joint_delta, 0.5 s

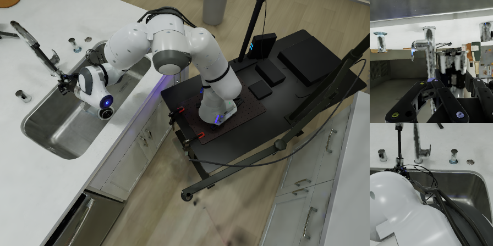R joints 1 26 -29 -112 -119 142 152, 627 -414 371, 43 -86 -26, 90 43 5, 41. Camera 414 448 1230, -21 -38 -90, -88 48 0

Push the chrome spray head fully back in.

R469398487540688614235460
